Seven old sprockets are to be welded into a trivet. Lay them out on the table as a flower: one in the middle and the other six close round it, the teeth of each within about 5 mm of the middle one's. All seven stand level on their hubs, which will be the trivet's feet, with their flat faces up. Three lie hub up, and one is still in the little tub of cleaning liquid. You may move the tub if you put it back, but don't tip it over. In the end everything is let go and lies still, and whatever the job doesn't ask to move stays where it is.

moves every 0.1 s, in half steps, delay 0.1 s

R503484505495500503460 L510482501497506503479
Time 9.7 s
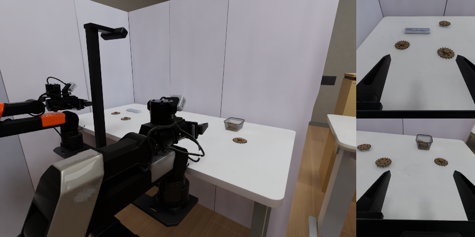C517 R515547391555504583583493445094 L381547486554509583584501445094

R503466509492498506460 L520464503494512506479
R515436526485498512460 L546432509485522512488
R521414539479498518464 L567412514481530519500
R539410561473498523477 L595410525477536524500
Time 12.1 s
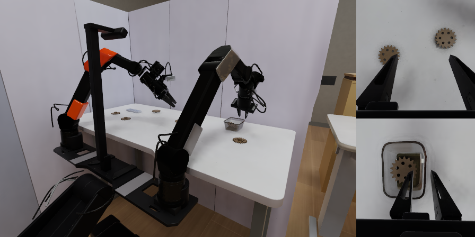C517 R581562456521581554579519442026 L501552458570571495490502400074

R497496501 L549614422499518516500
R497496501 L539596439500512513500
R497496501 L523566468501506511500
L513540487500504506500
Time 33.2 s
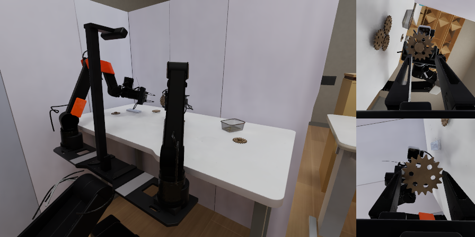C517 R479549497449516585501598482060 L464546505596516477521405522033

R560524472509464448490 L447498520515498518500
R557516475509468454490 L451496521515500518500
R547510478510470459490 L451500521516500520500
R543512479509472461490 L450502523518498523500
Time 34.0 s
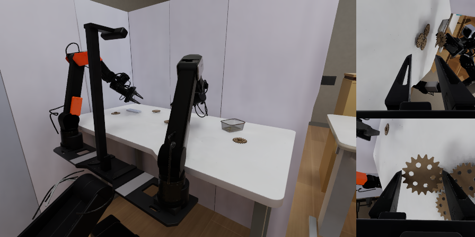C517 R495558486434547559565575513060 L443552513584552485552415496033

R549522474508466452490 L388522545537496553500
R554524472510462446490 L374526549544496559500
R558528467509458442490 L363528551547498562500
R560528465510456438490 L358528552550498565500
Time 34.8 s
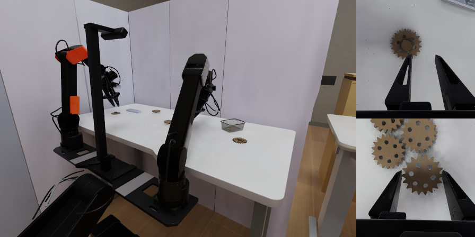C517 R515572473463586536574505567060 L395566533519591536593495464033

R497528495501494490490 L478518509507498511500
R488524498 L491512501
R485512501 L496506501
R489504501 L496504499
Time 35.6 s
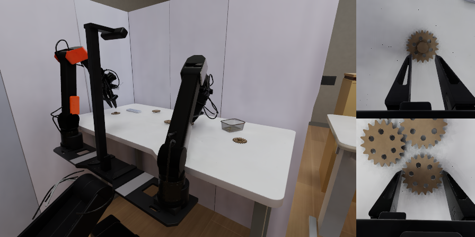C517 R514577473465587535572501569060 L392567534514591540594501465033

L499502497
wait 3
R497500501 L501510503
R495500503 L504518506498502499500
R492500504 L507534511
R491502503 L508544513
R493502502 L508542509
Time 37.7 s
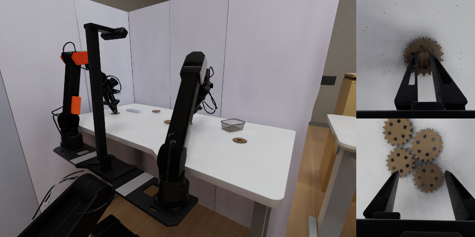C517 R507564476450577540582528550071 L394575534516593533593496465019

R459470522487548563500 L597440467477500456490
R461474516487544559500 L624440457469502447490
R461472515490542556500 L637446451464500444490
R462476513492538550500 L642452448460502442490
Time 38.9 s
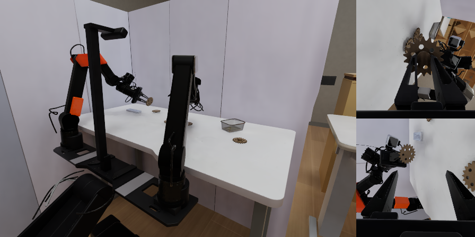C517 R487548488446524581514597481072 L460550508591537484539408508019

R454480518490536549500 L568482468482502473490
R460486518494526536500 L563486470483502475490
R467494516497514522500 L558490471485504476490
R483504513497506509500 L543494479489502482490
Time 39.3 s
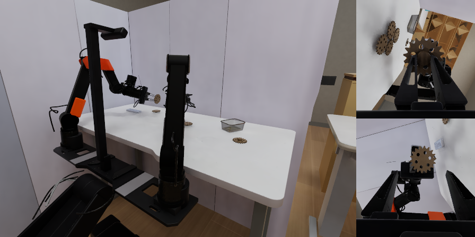C517 R480543492458514590483596477072 L471545503596517479521404521019

R492506510 L530500485493502489490
R498502506 L515500492
L507498498
L502494501
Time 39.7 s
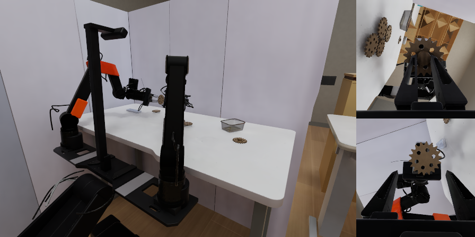C517 R480544493458514590482595476072 L475547501597513477518405524019

L502492501
L502490501
L502490501
L502492501
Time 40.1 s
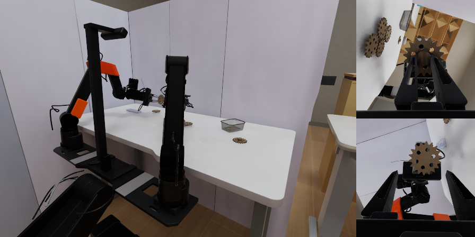C517 R479544493458515590482595476072 L475546501597512478518405524019

L502494501
L502496501
hold
hold
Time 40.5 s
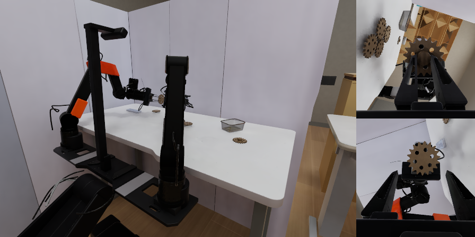C517 R479544493458515590482595476072 L475546501597512478517404524019

hold
R497504509505500497500
R491508520511500493500
R484514535513500492500
R478516546515500492500
R480510540510500495500
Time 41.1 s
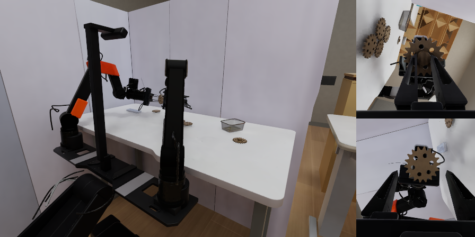C517 R477546499460509591487598484072 L475546501597512478517404524019

R484506530
R492498516
R496496507
R499500502503500499472
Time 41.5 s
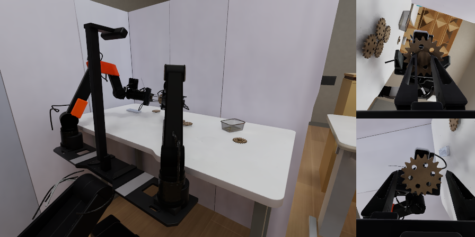C517 R475546503459508591487598486072 L475546501597512478517404524019

R499502502501498498472
R500502500501498498483
R500502500500500500485
R500502500500500500485 L498500499500500500515
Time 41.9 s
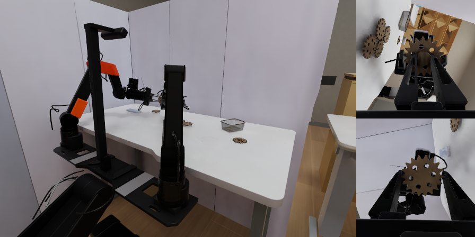C517 R475546503459508591488598486060 L475546501597512478517404524019

R500502500500500500485 L498500499500500500515
L497500501500500500513
L496502501
R506496494501500498490 L478502508
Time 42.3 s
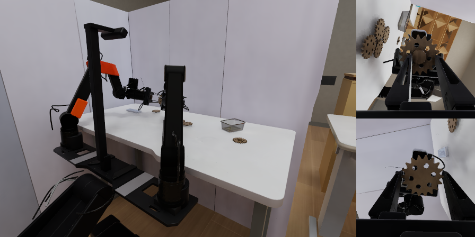C517 R475547503460508591488598486060 L475545501597511478517404523033

R512498489 L460498514
R526504473497492484490 L444500528503498503500
R539512458496488469490 L440498535509500505500
R552516446492484455490 L454504535514502509540
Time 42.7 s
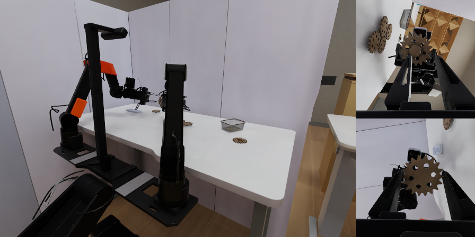C517 R478550498455515588501599483060 L467546504596514476519404520033

R550520439489480446490 L471506535519502513539
R551522437487478443490 L487506532522504516525
R548520438487478443490 L492506531522506516506
R548520438488478441490 L494508532524508516500
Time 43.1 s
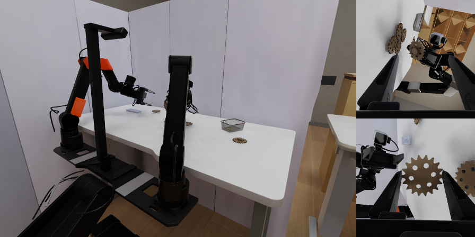C517 R486558485452543577545587479060 L463548509593527475529404504072

R549520434489476437490 L493514534526506517500
R555524430487474432490 L494520538529506520500
R557528424484474427490 L495524540532508525500
R558530422485472425490 L494532551539512530500
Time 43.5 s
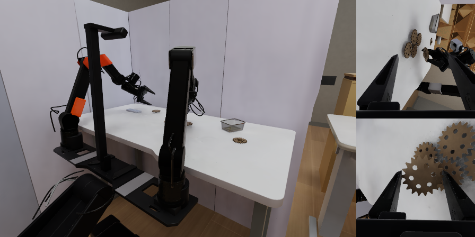C517 R495564472463567564581557486060 L462549514588542477538409482072

R556530422485470425490 L492538556545514534500
R547532436487476439490 L491546565552516541500
R535536446489482452490 L492550569559518545500
R518536472493490470490 L492552573563520546500
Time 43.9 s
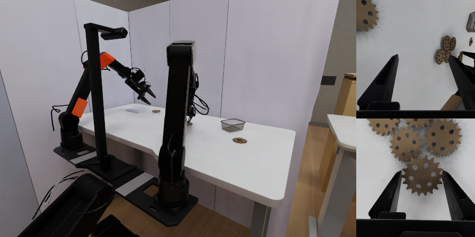C517 R507571458493586551600506503060 L460555528570572494555441441072

R503532492498496487490 L494554570564522547500
R497524508 L496556562558520542500
R498516512 L499556552549518537500
R499508508 L503550535532510525500
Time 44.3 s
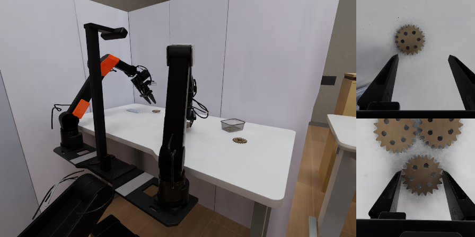C517 R507576457497586551600501505060 L458562541549585519556485419072

R500502506 L508542520516506514500
R500498506 L504530508506504508500
R501496504 L499522502
R501496504 L498516499
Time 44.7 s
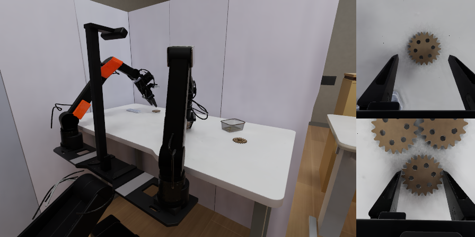C517 R507577458497587550600501505060 L459567545543586528554500416072

R501496504 L498514499
R501496503 L498512499
L498512499
L498510499
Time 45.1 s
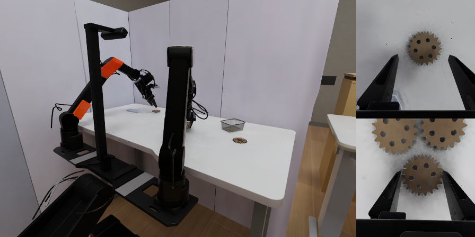C517 R507577458497587550600501505060 L459568545543586528554500416072

L498506499
hold
hold
hold
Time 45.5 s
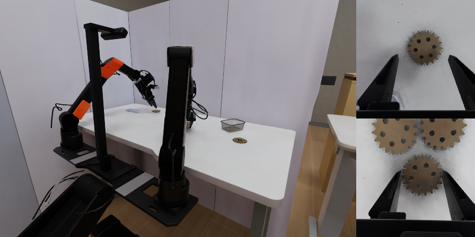C517 R507577458497587550600500505060 L459568545542586527554500416072

hold
R499500504 L504508499
R500500506 L508518501498498499500
R499502508 L513534500
R499504510 L516544501497498501500
R497504508 L514540503
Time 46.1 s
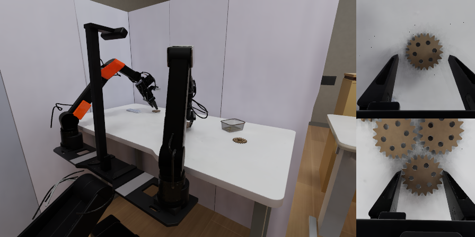C517 R507576460497586551600500505060 L461573545543586528554500416072

R498504506 L511530504
R499504502497500501514 L507516504
R500504500497500501507 L505506504
R501500498 L504500501500498500472
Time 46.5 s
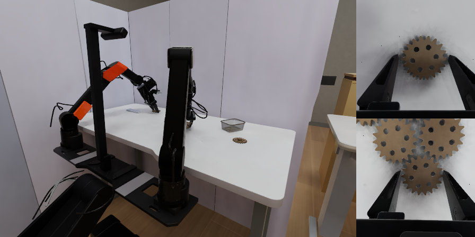C517 R507577461497586551600500505065 L462577546542587527554500416072

R499500496 L502500501500498500472
R501488492 L503500499500500500484
R502476488 L500500500500500500485
R523466476498510499500 L501498498500500500485
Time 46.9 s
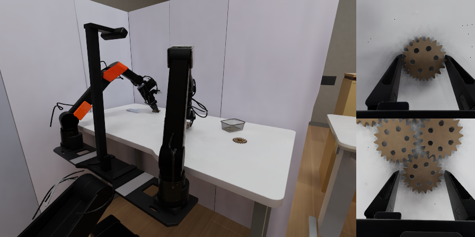C517 R507574460497586550600500505067 L463577546541587527555500416060

R542466461497518501500 L499496497
R578476437495534503464 L499482491
R605486419493548502464 L497470482
R620496405491556501478 L507462448500504500490
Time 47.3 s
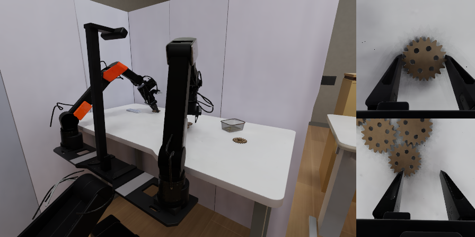C517 R517568453505586550599501488045 L462577545541587527555500416060

R622498401492558504495 L520452420503508497490
R624498400492558504500 L537452382503514497490
R625498398491558503500 L547454360504516495490
R621500403492556504500 L551462346504520495490
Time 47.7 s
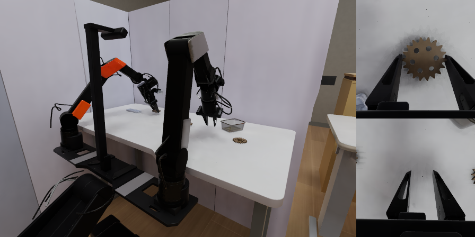C517 R544567433523589539585501447031 L467572525540588524550500414060

R616498412494554504500 L550468344503520497490
R589506435495542503500 L548474343503518497490
R564514454495528503500 L548478343503518497490
R530516479497514503500 L549486341503520497490
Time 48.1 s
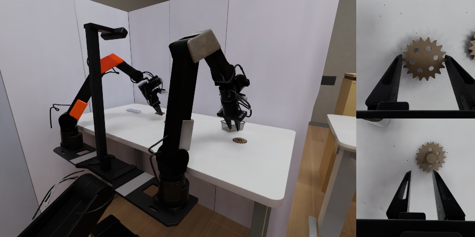C517 R562567420532590529566500425031 L476570496543588521542502409060

R513514492497506503500 L547490341501520498490
R501510496 L546498343500520500490
R499508497 L548504345500520500490
R499504497 L542520368502516501490
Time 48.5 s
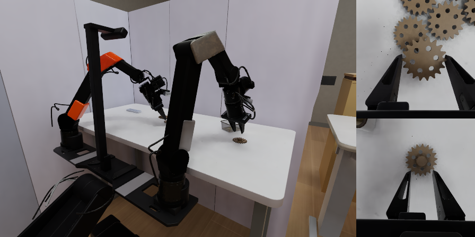C517 R564568419532591527564500423031 L484568468546587517532501405060

R499506496 L536530392502514501490
R499506497 L525536439501508503490
R497506497 L519536475
R499504497 L514528503
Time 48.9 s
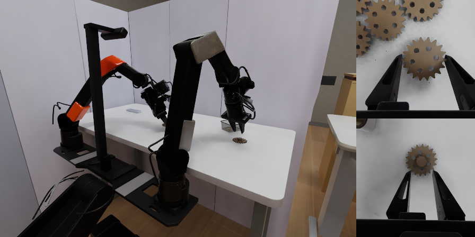C517 R564568419532591527564500423031 L489574453546588514525503403060

L514516509
L511506510
L509498509
L506496508
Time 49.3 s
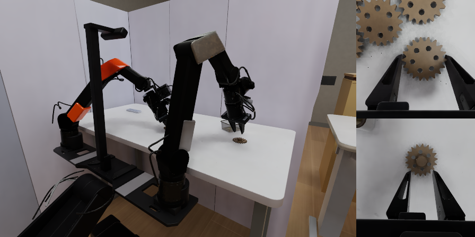C517 R564568419532591527564500423031 L491576454545588515526503403060

L504496506
L504494506
L503494505
L503494505
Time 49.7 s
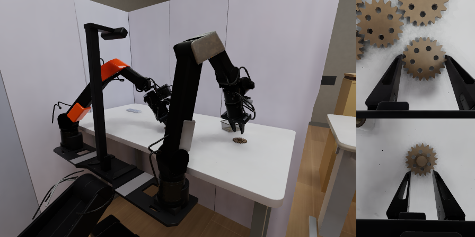C517 R564568419532591527564500423031 L491576454545588515526503404060

L501496503
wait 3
R501508503 L501500503
R505516504 L503500505
R512530508503500499500 L506500506
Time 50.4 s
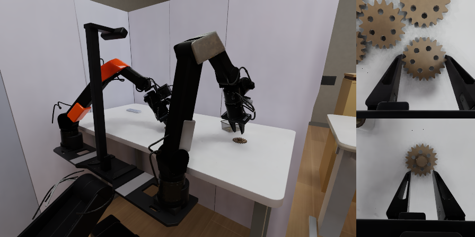C517 R565569420532591527564500423031 L492576455546588515526503404060

R513542511 L510502508
R510540508 L508504507
R507530504 L504506506
R505514504 L501504503499502502514
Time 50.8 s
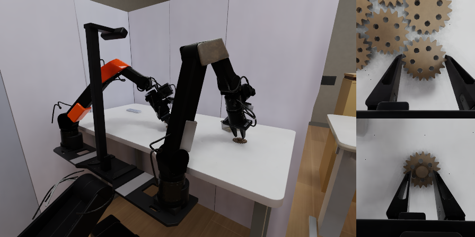C517 R567576421532591527564500423031 L493576456546587515527503404060

R502506501 L502502501498502499507
R502502501501500498480 L501500498
R500500500501500498480 L498498499
R500500500500500500477 L495486496
